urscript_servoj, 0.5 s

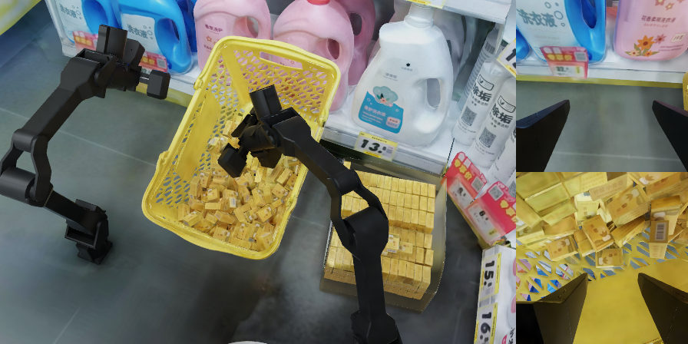R joints 50 114 101 -30 -21 152, 301 112 196, 16 75 -64, -99 10 -13, 52. L joints 1 70 73 -44 0 0, 352 357 277, 76 1 -65, 2 -100 0, 86. Camera -406 -253 1064, 58 24 -78, 38 -92 0
servoj([0.8802, 1.9936, 1.7558, -0.5208, -0.3685, 2.6496]) # right
rq_move(102) # right
servoj([0.0197, 1.2162, 1.2754, -0.7643, 0.0031, 0.0031]) # left
rq_move(0) # left

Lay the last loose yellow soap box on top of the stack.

servoj([0.8756, 2.0000, 1.7463, -0.4969, -0.3886, 2.6783]) # right
rq_move(99) # right
